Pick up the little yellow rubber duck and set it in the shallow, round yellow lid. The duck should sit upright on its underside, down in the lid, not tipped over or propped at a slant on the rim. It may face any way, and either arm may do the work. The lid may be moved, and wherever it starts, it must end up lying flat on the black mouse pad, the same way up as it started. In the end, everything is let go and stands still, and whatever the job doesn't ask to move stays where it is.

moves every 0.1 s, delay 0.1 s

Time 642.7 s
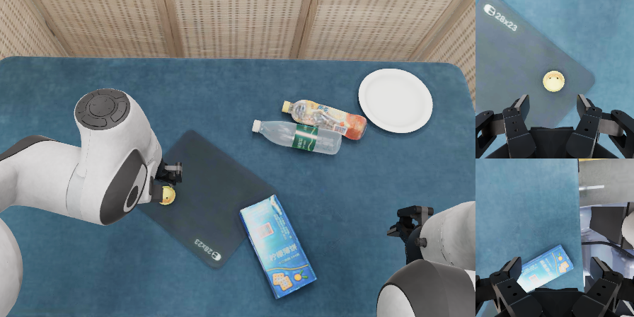C569 R565646261498600497488497401085e551558146 L459685306500600500400500500060e434552215

hold
hold
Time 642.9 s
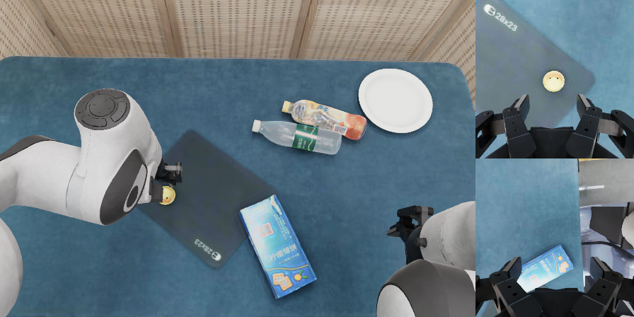C569 R565646261498600497488497401085e551558146 L459685306500600500400500500060e434552215

hold
hold
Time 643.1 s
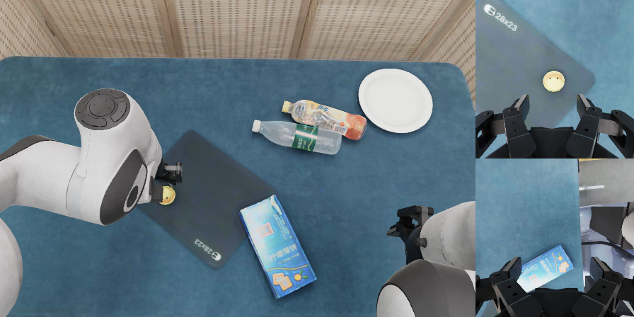C569 R565646261498600497488497401085e551558146 L459685306500600500400500500060e434552215

hold
hold
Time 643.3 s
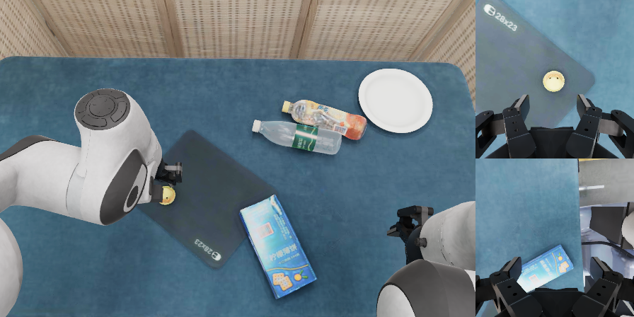C569 R565646261498600497488497401085e551558146 L459685306500600500400500500060e434552215

hold
hold
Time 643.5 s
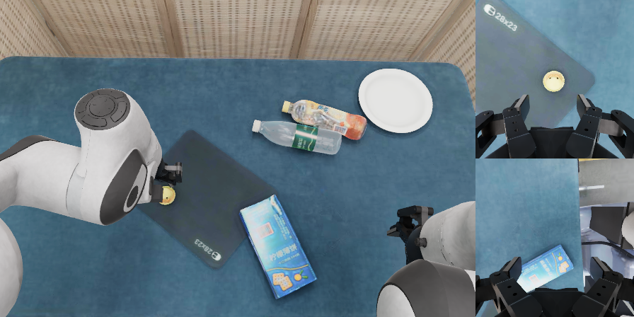C569 R565646261498600497488497401085e551558146 L459685306500600500400500500060e434552215

done
